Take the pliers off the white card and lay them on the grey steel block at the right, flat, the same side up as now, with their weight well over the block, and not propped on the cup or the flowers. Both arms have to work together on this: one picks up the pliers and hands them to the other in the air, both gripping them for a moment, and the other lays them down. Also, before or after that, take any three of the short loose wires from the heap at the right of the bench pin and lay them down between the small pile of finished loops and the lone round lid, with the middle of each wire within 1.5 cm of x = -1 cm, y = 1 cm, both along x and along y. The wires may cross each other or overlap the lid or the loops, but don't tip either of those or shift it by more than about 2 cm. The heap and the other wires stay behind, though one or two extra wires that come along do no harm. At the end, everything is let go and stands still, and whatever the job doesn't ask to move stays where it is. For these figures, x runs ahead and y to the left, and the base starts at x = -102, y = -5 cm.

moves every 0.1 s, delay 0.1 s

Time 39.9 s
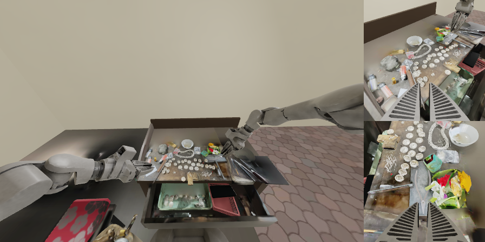C533 R572657375459591496498504600019e614535303 L459628335546573550573501432019e385553216 E500533

R501485499503492487500
R501484500503492487500
R501485500503492487513
R502486500503493487513
R502487499503493486508
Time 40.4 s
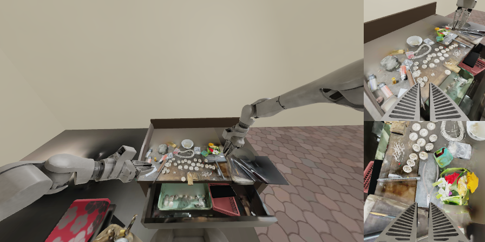C533 R575652373484599496485502599030e611520306 L459628335546573550573501432019e385553216 E500533

R503487498503492486500
R501491499502495492500e495490502
R499496501501498498500e501501499
hold
R500501498
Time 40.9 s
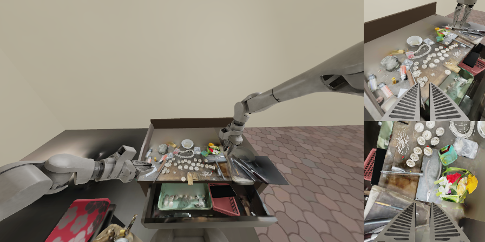C533 R576648373496600498479501598031e608513307 L459628335546573550573501432019e385553216 E500533

hold
hold
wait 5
R495500502500502500500e498500501
R483501505502507502500e496500503
R470503507503514504500e494500504
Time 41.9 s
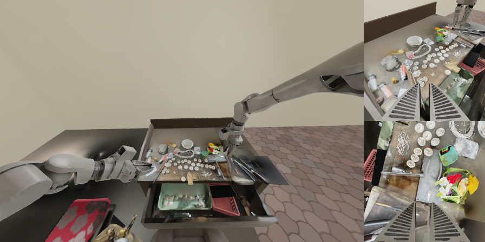C533 R573649374494600499483500598031e607514308 L459628335546573550573501432019e385553216 E500533

R463504504503519504500e492500506
R465506497502522502500e490500507
R473508484499523499500e489499507
R483508473497520497500e489499507
R492508466495516495500e491499506
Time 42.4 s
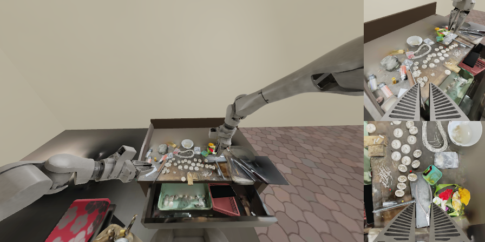C533 R557651370492600504519498598031e603514310 L459628335546573550573501432019e385553216 E500533

R497505467495512494500e492500505
R500503476496507495500e494500503
R501502488498503497500e497500502
R501501496
R500501498
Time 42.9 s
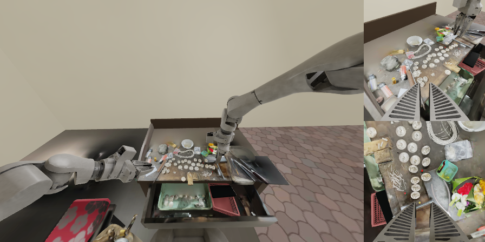C533 R557652361498600500530501595031e601514312 L459628335546573550573501432019e385553216 E500533

R500501498
hold
hold
hold
R498500500500501501500e501500500
R491502501501504502500e499502501
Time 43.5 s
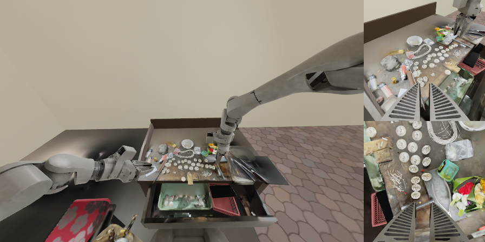C533 R557653361498600499531501595031e600514312 L459628335546573550573501432019e385553216 E500533

R483505502502508502500e496505503
R478508502502511503500e493508505
R477510499502514502500e492509506
R477510497501516501500e490511507
R479511492500516500500e489512507
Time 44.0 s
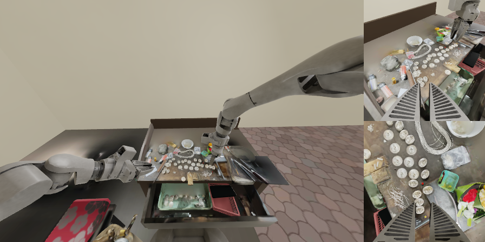C533 R547655361494600503548500588031e598517314 L459628335546573550573501432019e385553216 E500533

R483511487499516499500e490512506
R485510482498515497500e490512506
R488508480497513497500e490512506
R491506480496511497500e491510504
R495504484496508497500e493508503
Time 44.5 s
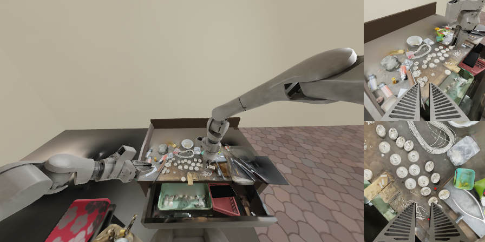C533 R539660352498600501571501570031e593522317 L459628335546573550573501432019e385553216 E500533

R497503490498504498500e495505502
R500502496e498502501
hold
hold
hold
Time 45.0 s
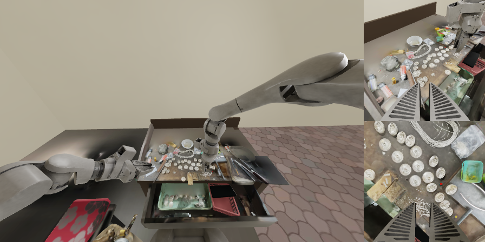C533 R538660349500600499574501568031e591524317 L459628335546573550573501432019e385553216 E500533

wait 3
R499504500500500500477
R499508500500500500477
R500508500500500500490
R501507501
R501506502
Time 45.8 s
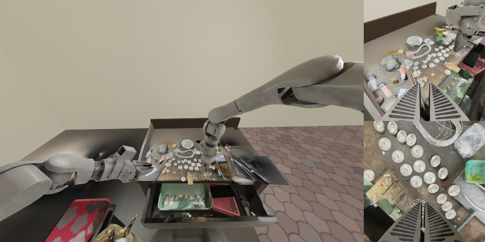C533 R537663349499600499574501567005e591525317 L459628335546573550573501432019e385553216 E500533

R501505501
R501504501
R501504502
R501504502
R501503501
